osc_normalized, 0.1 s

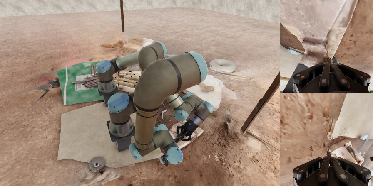R 289 -419 -150, 38 44 -81, -17 90 40, 0. L 333 -379 -109, -67 -10 -74, 25 -96 -10, 0. Camera -105 -828 732, 29 74 -60, 93 -36 0

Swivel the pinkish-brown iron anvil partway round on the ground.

[0.000, 0.000, 0.000, 0.000, 0.000, 0.000, 1.00, 0.000, 0.000, 0.000, 0.000, 0.000, 0.000, 1.00]
